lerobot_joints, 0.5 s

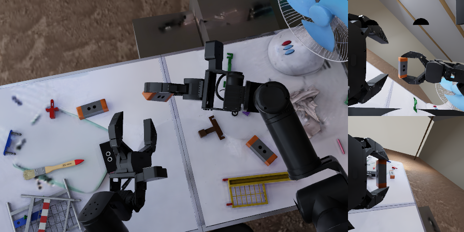R joints -22 -19 6 -88 -93 58 -23, 563 -63 165, 50 69 -52, 5 -62 -78, 96. L joints -22 33 -65 -96 -13 18 41, 521 10 163, 95 -30 10, -11 -61 -79, 107. Camera 150 21 1112, 32 -11 -94, -33 -94 0
{"right_j1.pos": -22.0, "right_j2.pos": -19.3, "right_j3.pos": 5.7, "right_j4.pos": -87.9, "right_j5.pos": -93.1, "right_j6.pos": 58.4, "right_j7.pos": -23.4, "right_grip.pos": 89, "left_j1.pos": -21.9, "left_j2.pos": 32.8, "left_j3.pos": -65.1, "left_j4.pos": -96.5, "left_j5.pos": -13.2, "left_j6.pos": 17.6, "left_j7.pos": 40.5, "left_grip.pos": 99}

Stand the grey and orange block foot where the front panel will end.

{"right_j1.pos": -22.9, "right_j2.pos": -19.6, "right_j3.pos": 5.0, "right_j4.pos": -83.8, "right_j5.pos": -104.2, "right_j6.pos": 58.5, "right_j7.pos": -22.5, "right_grip.pos": 51, "left_j1.pos": -23.1, "left_j2.pos": 31.5, "left_j3.pos": -67.6, "left_j4.pos": -95.6, "left_j5.pos": -22.3, "left_j6.pos": 19.6, "left_j7.pos": 40.2, "left_grip.pos": 99}
